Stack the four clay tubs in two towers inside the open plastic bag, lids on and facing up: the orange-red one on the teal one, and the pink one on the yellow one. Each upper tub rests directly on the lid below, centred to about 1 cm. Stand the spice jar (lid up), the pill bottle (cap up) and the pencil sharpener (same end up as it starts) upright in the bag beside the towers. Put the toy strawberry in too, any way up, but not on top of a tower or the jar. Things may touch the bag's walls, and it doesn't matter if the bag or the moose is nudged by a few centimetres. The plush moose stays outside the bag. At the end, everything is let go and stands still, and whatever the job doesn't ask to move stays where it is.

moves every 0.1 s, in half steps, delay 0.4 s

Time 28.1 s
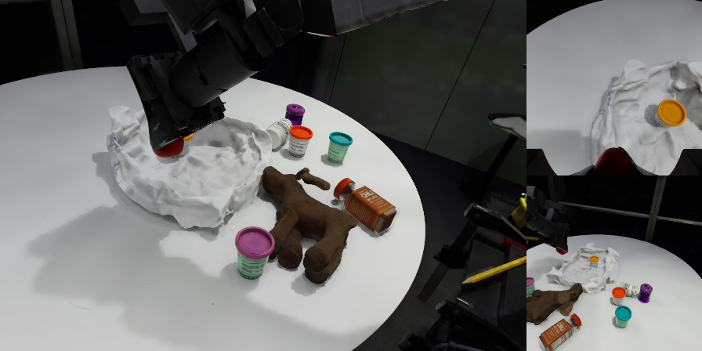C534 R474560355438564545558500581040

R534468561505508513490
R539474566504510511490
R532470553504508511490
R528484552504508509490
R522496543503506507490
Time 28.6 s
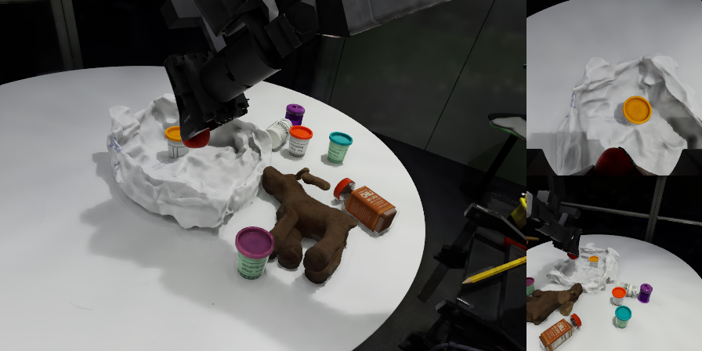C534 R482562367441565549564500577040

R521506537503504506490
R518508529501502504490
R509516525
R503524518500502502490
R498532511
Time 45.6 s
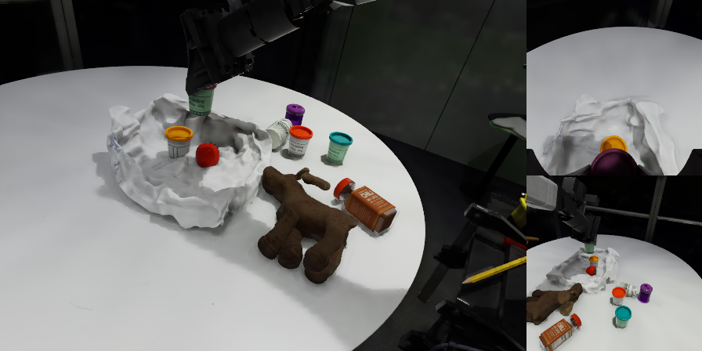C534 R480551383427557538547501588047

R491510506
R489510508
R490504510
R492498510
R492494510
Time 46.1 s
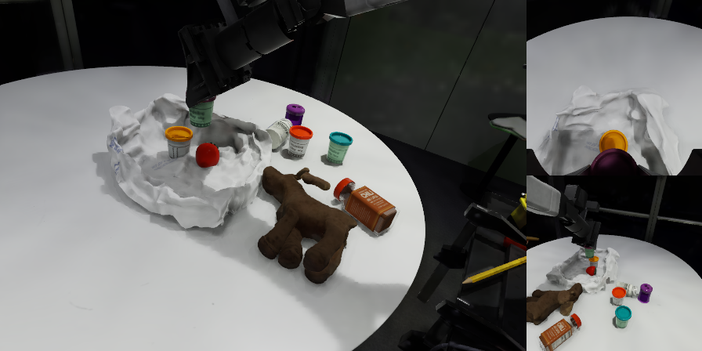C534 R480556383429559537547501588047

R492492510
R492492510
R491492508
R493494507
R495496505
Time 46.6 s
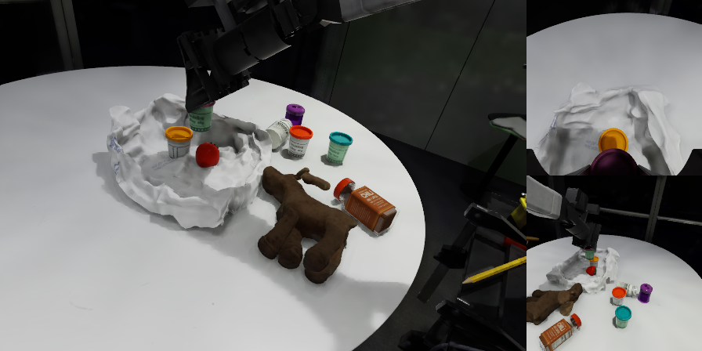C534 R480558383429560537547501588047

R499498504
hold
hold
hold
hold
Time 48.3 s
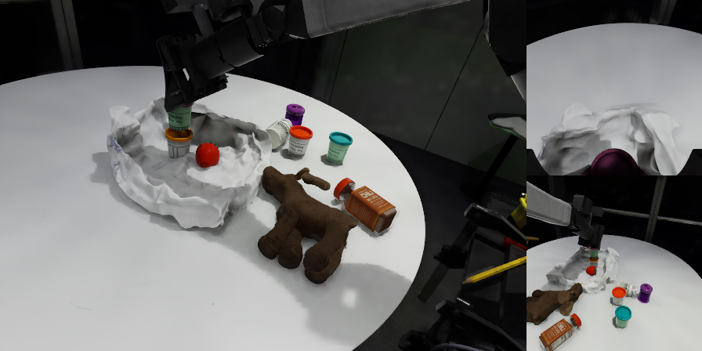C534 R470561389427556539547500588047

R504500497497500496490
hold
R504500497
R504500497
R504500497
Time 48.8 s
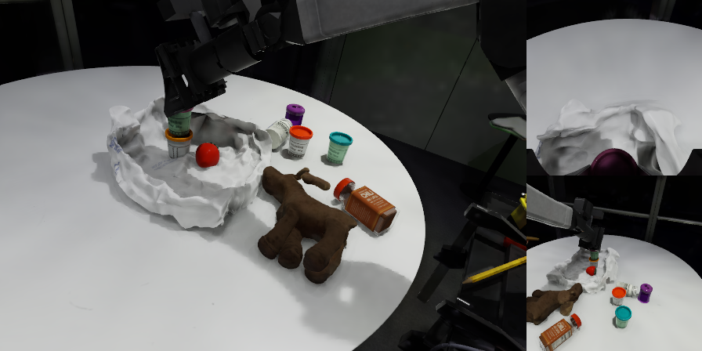C534 R469564389427557539547500588047

R504500497
R504500497
R504500497
R504500497
R504500497
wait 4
R498500500500500500516
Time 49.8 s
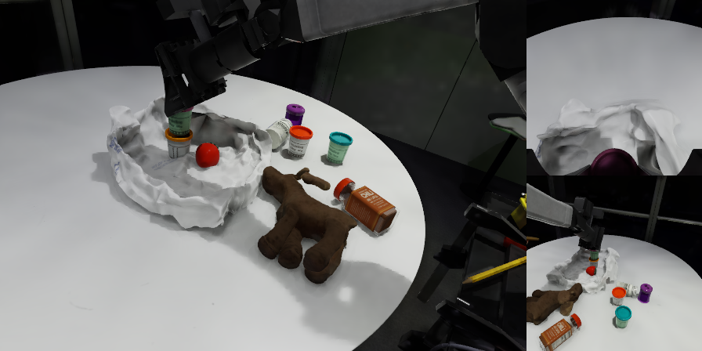C534 R470564389428558538547500588047

R498500500500500500516
R498500500500500500516
hold
R502508498
R504508497
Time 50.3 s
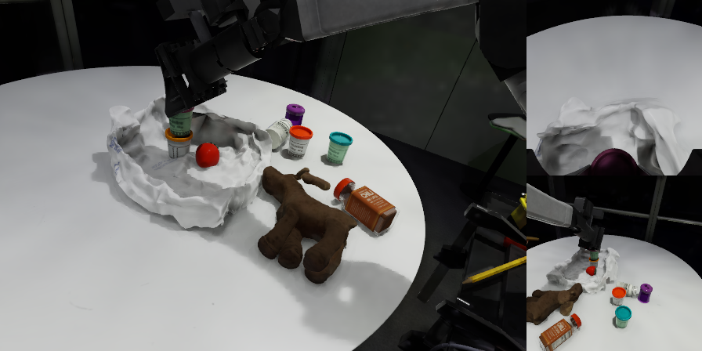C534 R470564389428558538547500588054

R504508497
R504508497
R504466497503500506500
R506422497507500513500
R530412484504500509500
R552398474501500506500
R545396477501500508500
R554404476494502503507
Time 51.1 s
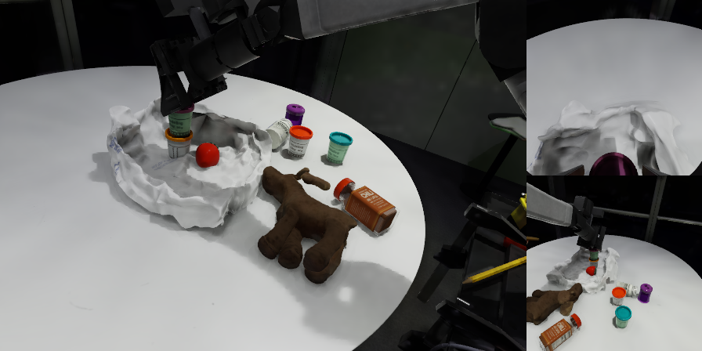C534 R470563389428558539547500588063

R570430471485504495507
R590458461477506486505
R602480461472508481500
R608490466472510479500
R610492469470510479500
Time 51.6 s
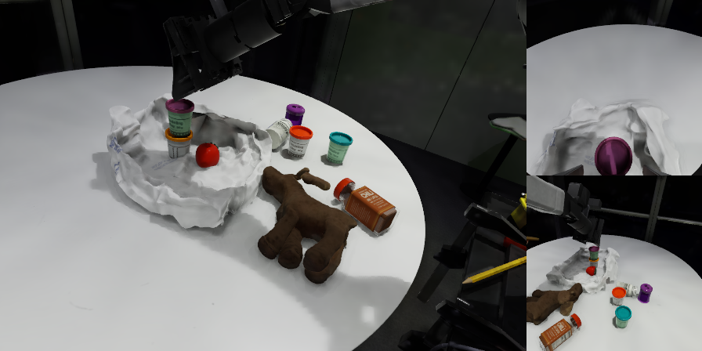C534 R476553386428558539548501588067

R583488474477506486500
R582486470477506488500
R586486468477508488500
R599486463475508484500
R576480472482506489500
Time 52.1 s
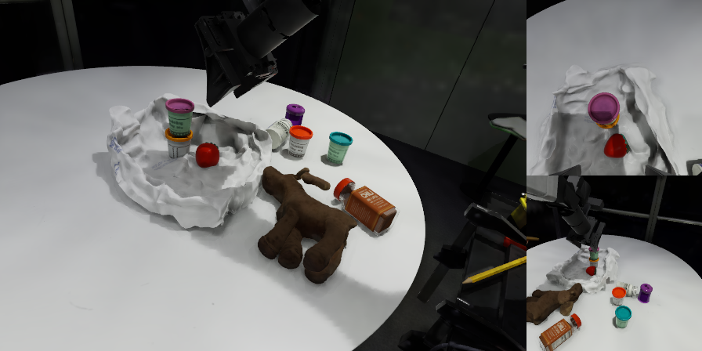C534 R493553381439572533553506584070

R578480473480508490500
R584484470477508488500
R599490465475510484500
R578486471480508490500
R580484469480508490500
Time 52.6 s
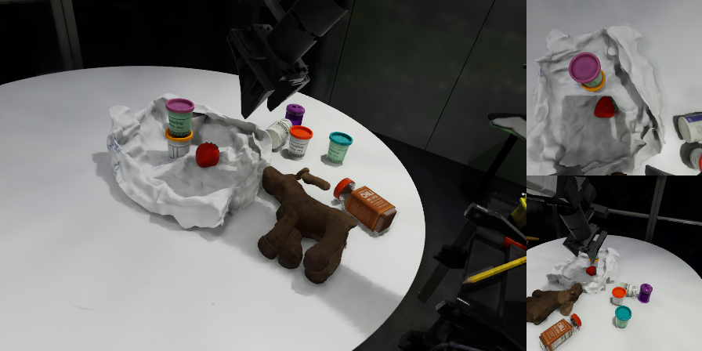C534 R507555378449582527559510580070

R581484467480508490500
R597488462475508486500
R576484470482508489500
R576486472482508489500
R581488467479508488500
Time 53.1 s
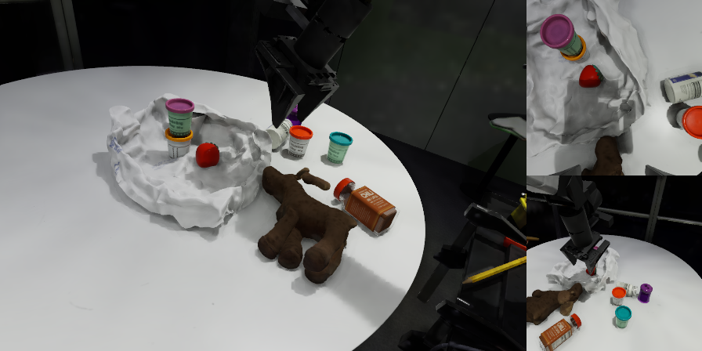C534 R520557375459589519564513575070

R597490462475508484500
R575486468482506489500
R576488470482506489500
R577490467482506489500
R583494466479506488500
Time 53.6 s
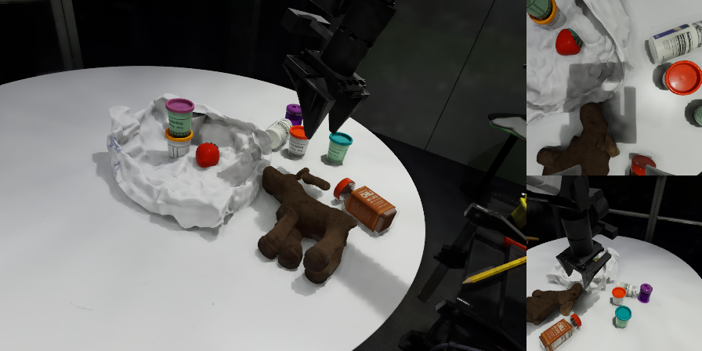C534 R535559372471595510570515570070

R572490470482504491500
R545500479488502492500
R523508483491498496500
R512516490493498497500
R511522492493498497500
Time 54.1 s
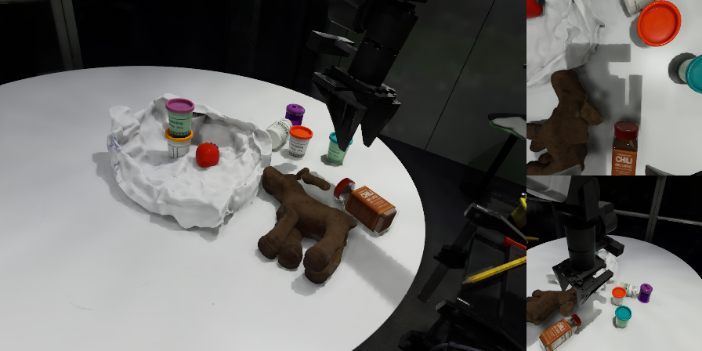C534 R549561369482598499577515562070

R508528490493498495500
R506528491493498495500
R505526495495498497500
R506524497
R504524497498498498500
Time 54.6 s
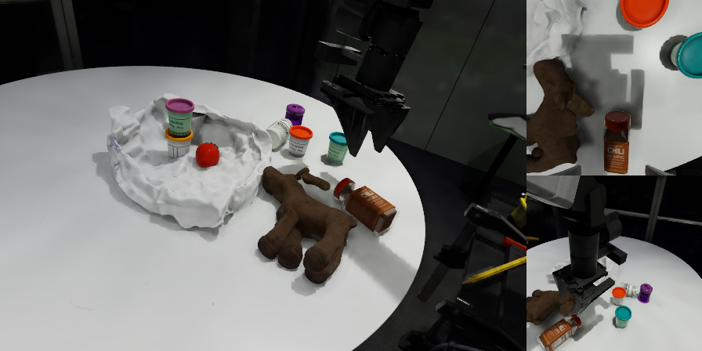C534 R553563368486599495579514560070

R502520500
R500516502
R499510504
R499508504
R499508504
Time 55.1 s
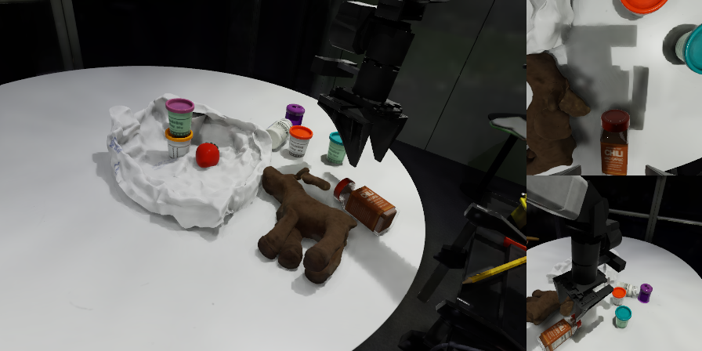C534 R554567367490599491579514559070

R499508504
R499504504
R497502505
R497498505
hold
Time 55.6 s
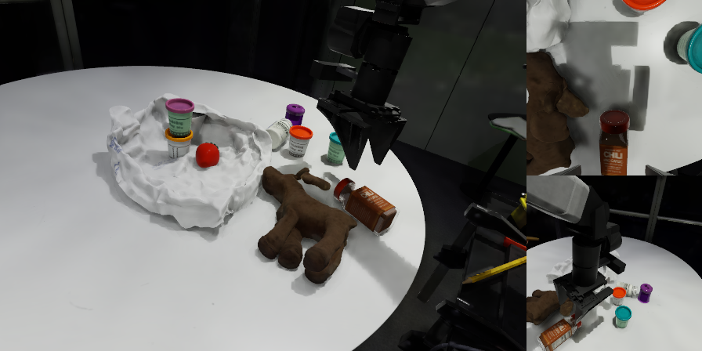C534 R554568367490599491579513559070

hold
hold
hold
R502496498
R500496498
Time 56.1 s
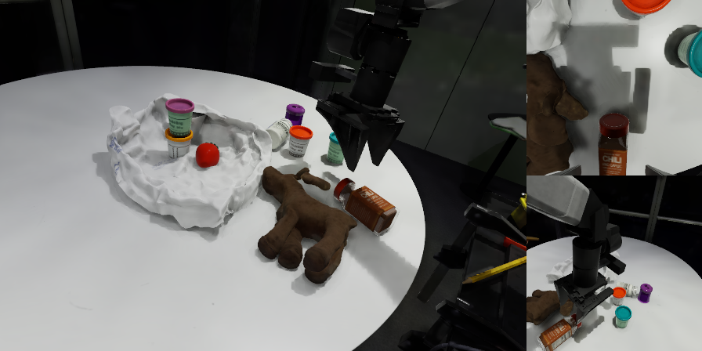C534 R554569368489599492579514560070

hold
R500496498
R500496500
R500496500
R500496500
R500496500
R500496500
R500496500
R500496498
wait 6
R490522500
R480544502500496498500
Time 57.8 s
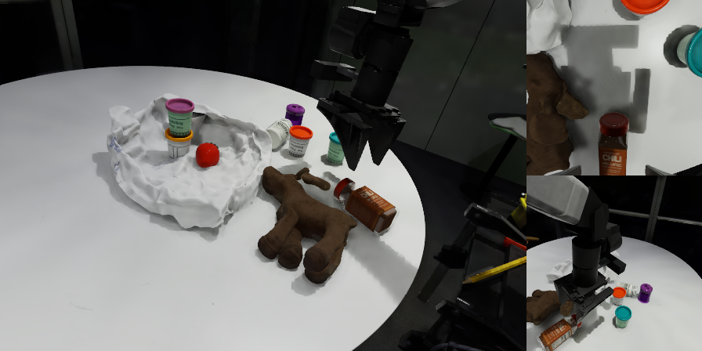C534 R554569368489599492579514560070

R480544504
R479556506
R478562504
R478566504
R480562504
R486552501
R488546502
R490544502
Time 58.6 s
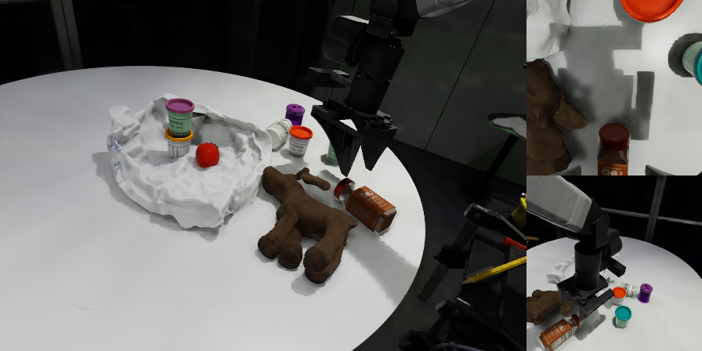C534 R552574369488599493578514561070

R490546502
R492546501
R493546503
R494542503
R494536501
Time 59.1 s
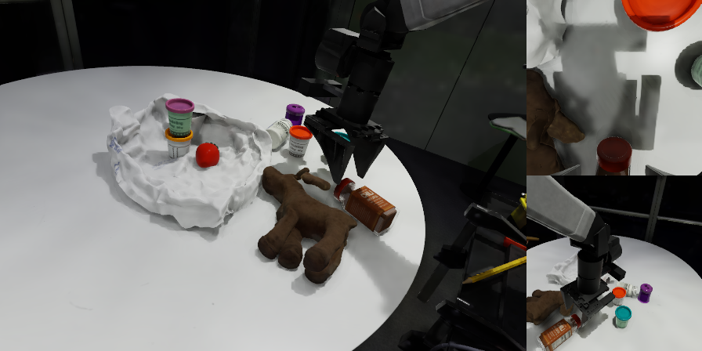C534 R550578370488599493578514561070

R496532501
R496528499
R498528498
R498528498
R498528498
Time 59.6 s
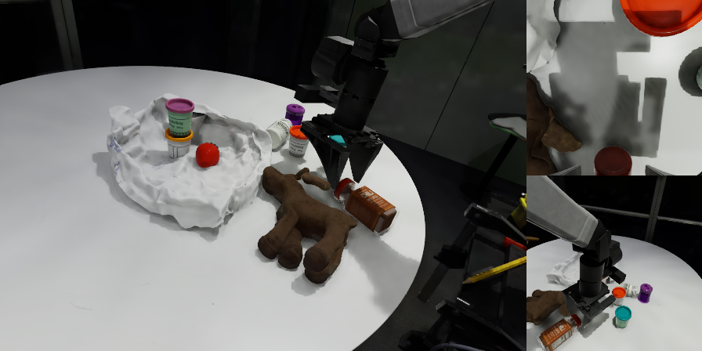C534 R550581371488599493578514561070

R498524498
R496512499
R494502501
R494498503
R496498503
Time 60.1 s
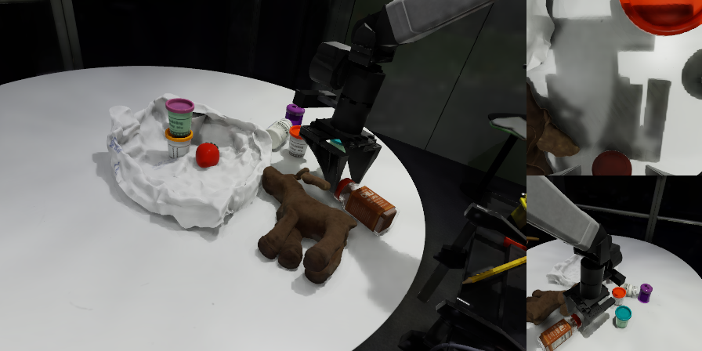C534 R550583371489599492578514561070

R499496504
R499498504
R499496504
R499496504
R499496504
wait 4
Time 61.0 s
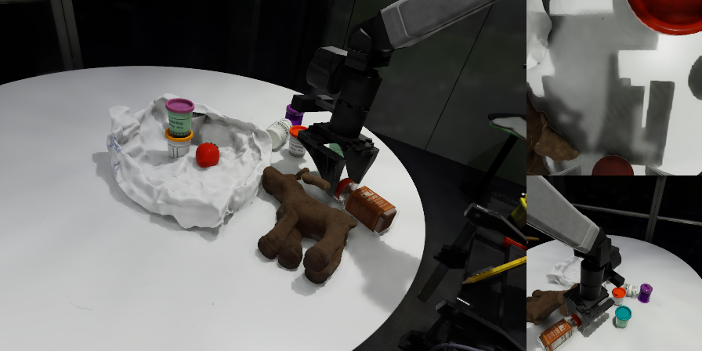C534 R549585370489599491578514561070

hold
R502500498500502500460
R502500498500502500460
R502500498500502500460
R502500498500500500460
R502500498500500500460
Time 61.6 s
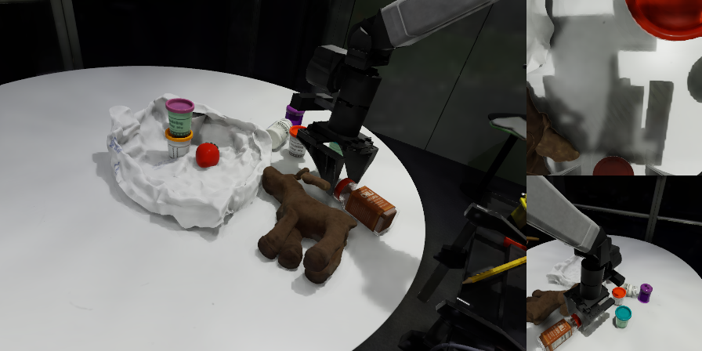C534 R549585371489599492578514561063

R502500498500500500460
R499460506505500505490
R494418513514502508490
R498396513523504514490
R501378508532506518490
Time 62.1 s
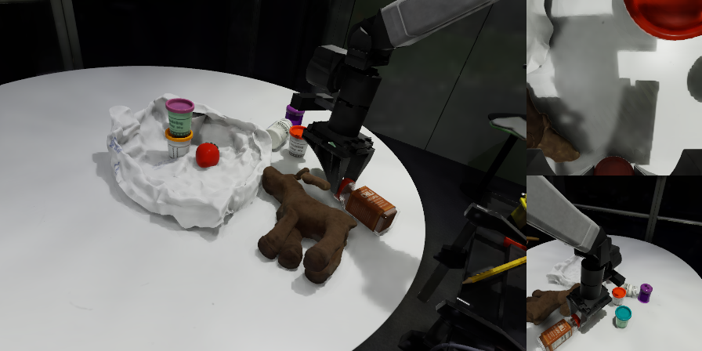C534 R549585371489599492578514561041

R498366498539508521490
R494372489539508521490
R469380498539508525490
R449380510540510529490
R435384512542512531490
R425378512545514532490
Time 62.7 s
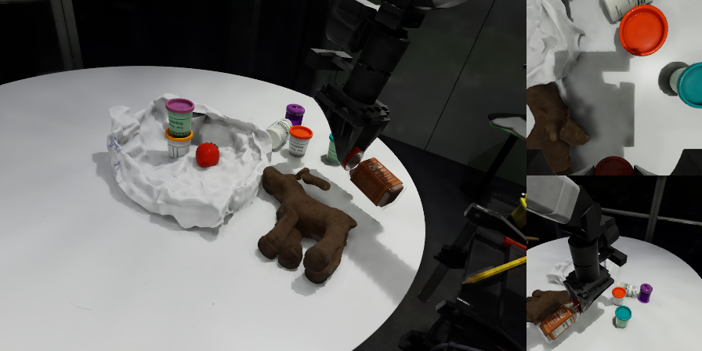C534 R548567373480597510579510561041

R411370513549514536490
R403362516552516541490
R400388521550516538490
R401416525545516532490
R416440528535516526490
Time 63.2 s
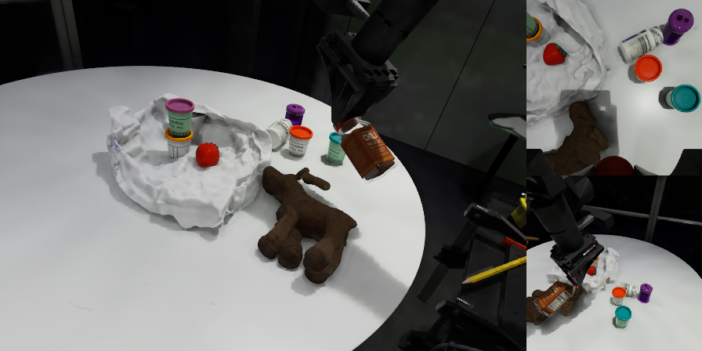C534 R539550371469589532579506561041

R412448529535516526490
R405454528537516526490
R409454523535514526490
R400450521538512530490
R397446523539512533490
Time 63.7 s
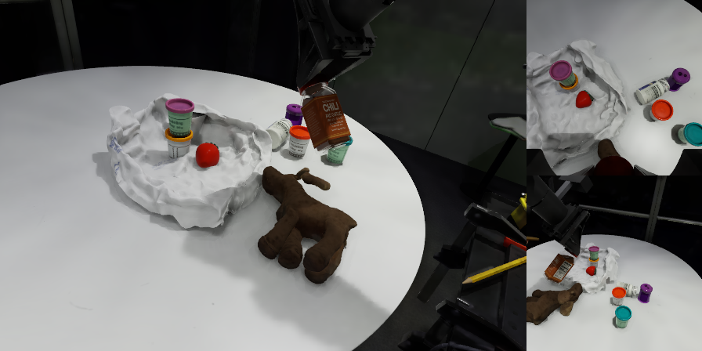C534 R522537371459574554581503559041

R403446526537512534490
R398442523539512535490
R397434523541514535490
R402432522539512535490
R402426518541510535490
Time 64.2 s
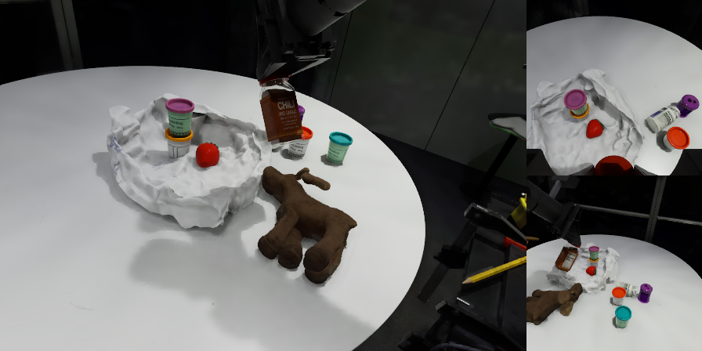C534 R509537372457561567583498556041

R404422518543512535490
R412422518541512533490
R409418515541512533490
R415418514538512531490
R419418515536512532490
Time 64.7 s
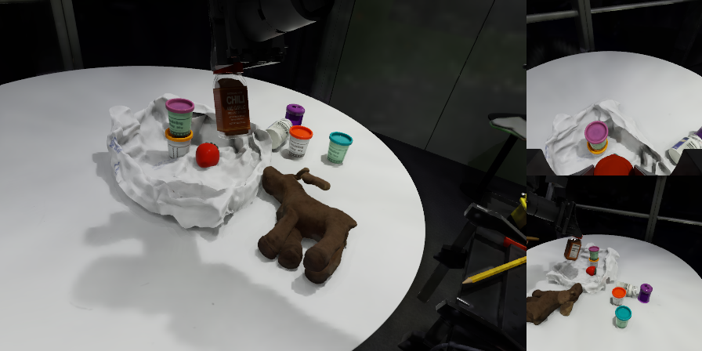C534 R490535373453539579586498551041

R447428512527508527490
R467452510522506520490
R479470510517504515490
R479484510515504514490
R479494506512502510490
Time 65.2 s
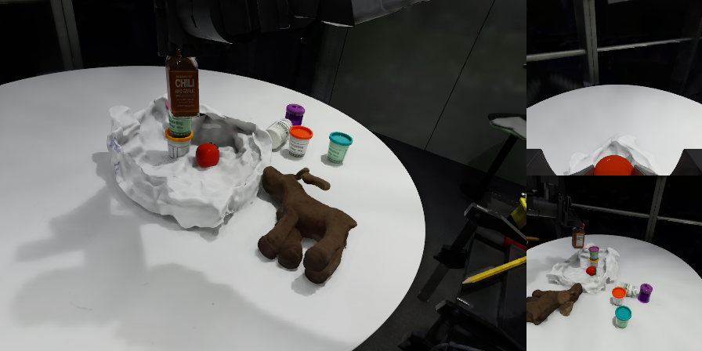C534 R474530374453516587588499548041

R480496504510500508490
R482492503508500509490
R484486501508500511490
R484486501508500511490
R484488501508500511490
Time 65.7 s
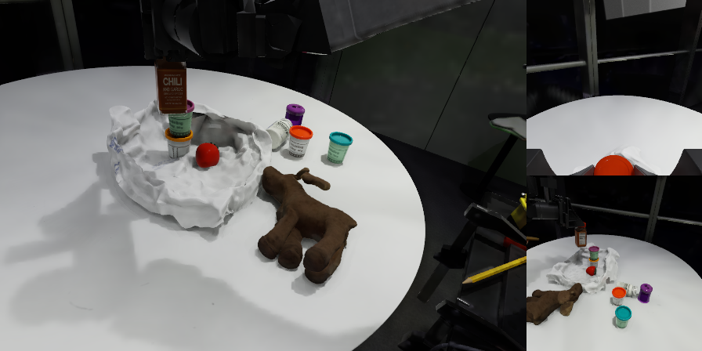C534 R470532375454509588588498547041

R486488499508500509490
R488484500506500509490
R489480498506500509490
R491474498506500509490
R492474500506500509490
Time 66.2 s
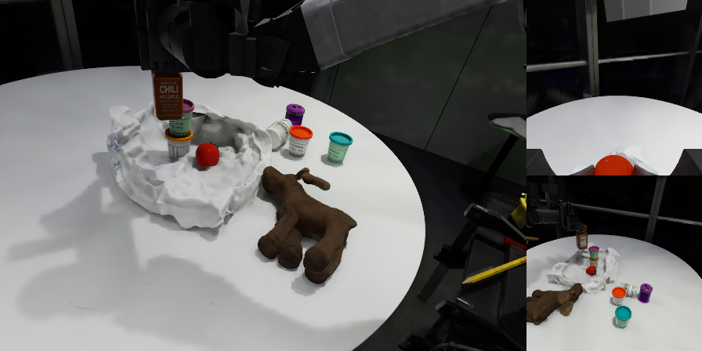C534 R469534376453507588588497547041

R492476500506500509490
R491478498504500509490
R493480497503500507490
R493486497
R496488501
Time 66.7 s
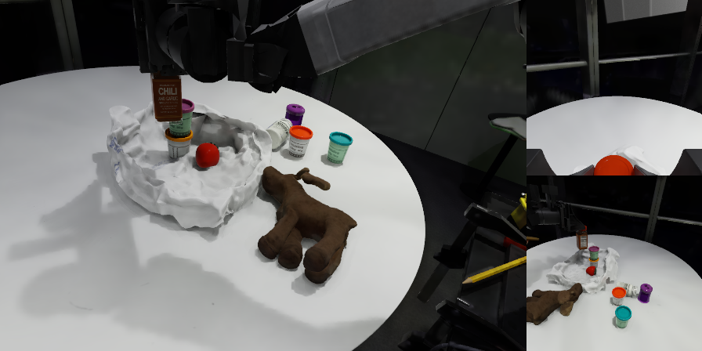C534 R469535376453506588588497547041

R496492503
R498494502
hold
hold
hold
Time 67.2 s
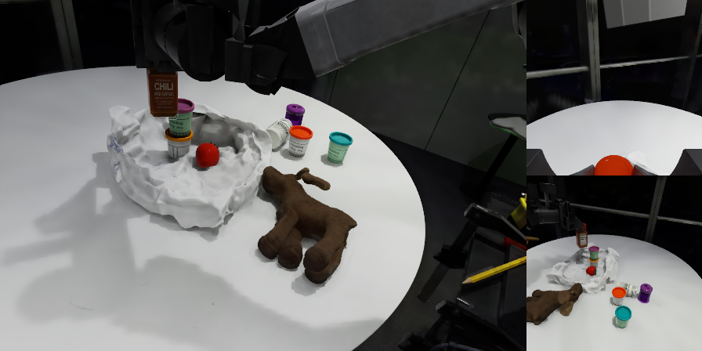C534 R468533375453503588588499547041

hold
R496530501500504500490
R492560501500508500490
R488588502500512498490
R490602500499514496490
R491590498500514498490
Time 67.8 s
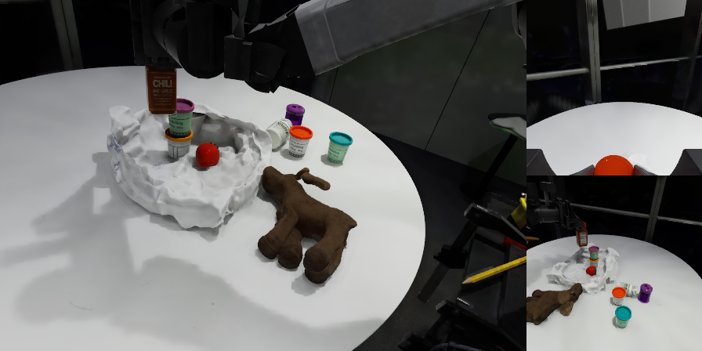C534 R467532375453502588588500547041

R493550497499510504490
R494526499500510508490
R494512501500508510490
R492514501500508512490
R496524499500506508490
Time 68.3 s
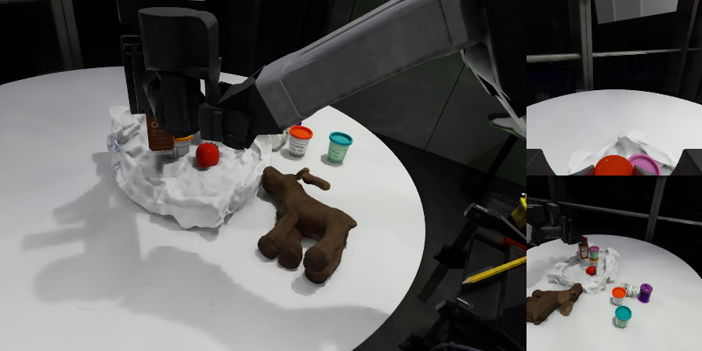C534 R465550376459504591591496541041

R497528496499506504490
R499526496
R497520496
R495514497
R495514497
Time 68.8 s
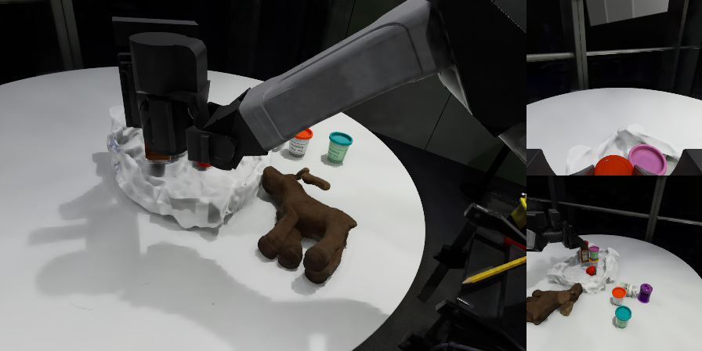C534 R464556377464503593593498536041

R495516497
R497514496
R497510496
R497504496
R497504496
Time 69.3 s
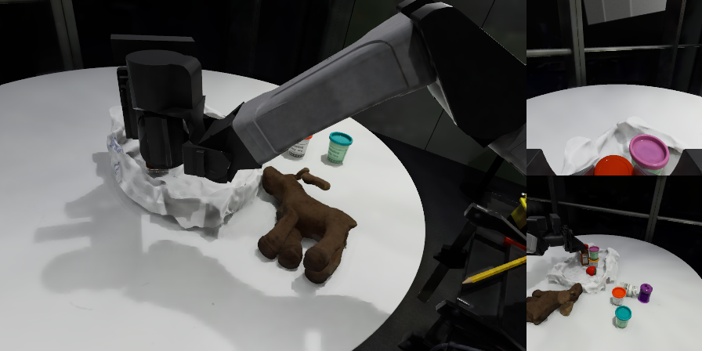C534 R464560377465503594594497535041

R497504496
R497502496
R497502496
R499502496
R499502496
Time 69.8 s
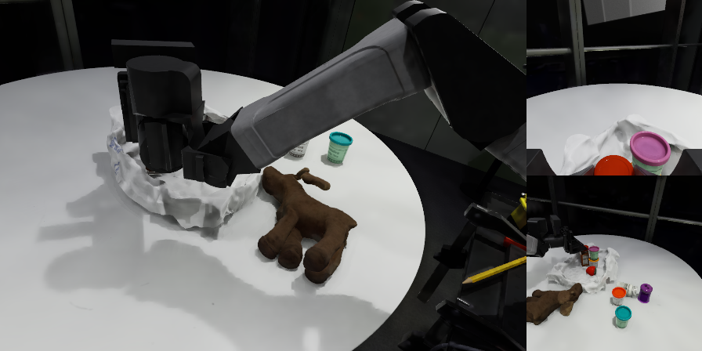C534 R464561377466503594594498534041

hold
hold
hold
hold
hold
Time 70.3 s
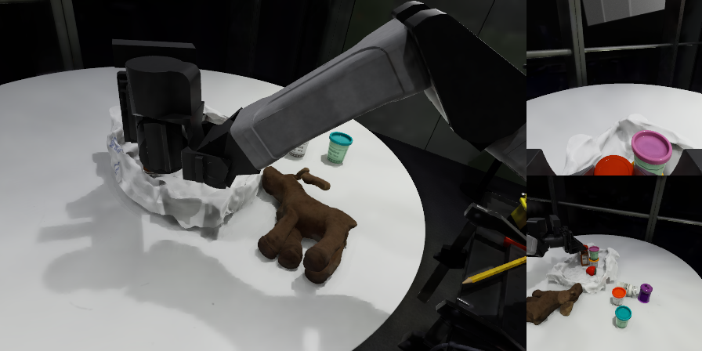C534 R464561377465502594594500535041

R502504502
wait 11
R502502502500502498517
R502502502500500498517
R502502502500500498517
hold
hold
hold
hold
hold
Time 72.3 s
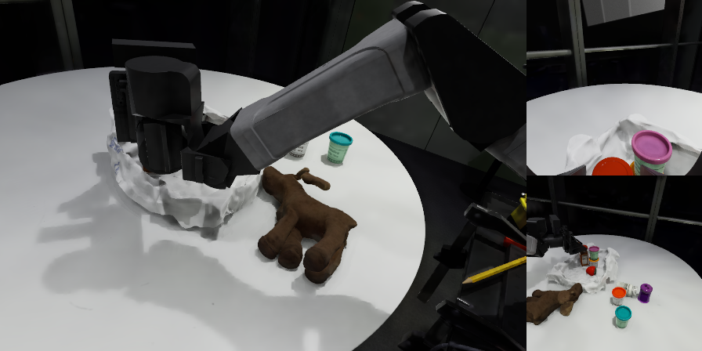C534 R464561377466502594594500534058

R504464497500500500500
R505426493500500502500
R519398492498502500500
R533372492494502501500
R551384511486504503513
R565414533480504502513
R574458547475504495508
R582498560471504487500
